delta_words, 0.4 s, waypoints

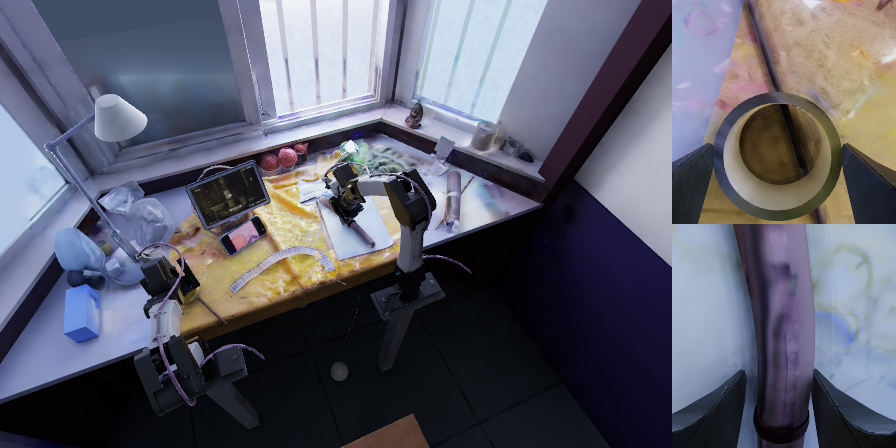R 37 1078 843, -26 91 31, 77 0 64, 40. L -494 1032 543, -33 64 69, 84 -12 52, 82. Camera 1101, 0 80 60, 100 0 0

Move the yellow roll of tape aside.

R left 1 up 14 away 3 tipaway 2 tipleft 1 close 40 L left 1 up 3 away 1 tipaway 1 close 41
